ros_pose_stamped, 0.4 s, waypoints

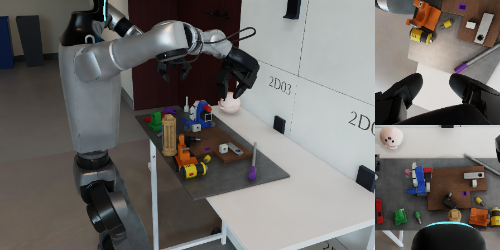R 331 -163 221, -23 -7 -97, 93 26 -24, 33, tips -16 63 128, -16 105 125, -50 44 59. L 319 235 160, 6 -8 -99, 98 -16 7, 42, tips 11 57 125, 13 108 131, 46 41 54. Camera -90 -920 514, 34 85 -40, 93 -37 1
right_pose: {position: {x: 0.3313, y: -0.1629, z: 0.2213}, orientation: {x: -0.599, y: -0.791, z: 0.097, w: 0.071}}
right_gripper: {position: 0.0333}
right_thumb: {thumb_x: -0.0158, thumb_y: 0.0633, thumb_z: 0.1278}
right_index: {index_x: -0.0163, index_y: 0.1054, index_z: 0.1251}
right_middle: {middle_x: -0.0502, middle_y: 0.0439, middle_z: 0.0585}
left_pose: {position: {x: 0.3195, y: 0.2354, z: 0.1597}, orientation: {x: 0.763, y: 0.645, z: -0.005, w: 0.050}}
left_gripper: {position: 0.0419}
left_thumb: {thumb_x: 0.0114, thumb_y: 0.0574, thumb_z: 0.1246}
left_index: {index_x: 0.0128, index_y: 0.1077, index_z: 0.1311}
left_middle: {middle_x: 0.0460, middle_y: 0.0405, middle_z: 0.0542}

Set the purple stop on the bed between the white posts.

right_pose: {position: {x: 0.3311, y: -0.1631, z: 0.2213}, orientation: {x: -0.599, y: -0.792, z: 0.097, w: 0.071}}
right_gripper: {position: 0.0402}
right_thumb: {thumb_x: -0.0158, thumb_y: 0.0636, thumb_z: 0.1278}
right_index: {index_x: -0.0162, index_y: 0.1047, index_z: 0.1249}
right_middle: {middle_x: -0.0502, middle_y: 0.0439, middle_z: 0.0584}
left_pose: {position: {x: 0.3231, y: 0.2744, z: 0.0937}, orientation: {x: 0.704, y: 0.702, z: -0.104, w: 0.033}}
left_gripper: {position: 0.0563}
left_thumb: {thumb_x: 0.0122, thumb_y: 0.0543, thumb_z: 0.1249}
left_index: {index_x: 0.0136, index_y: 0.1109, index_z: 0.1317}
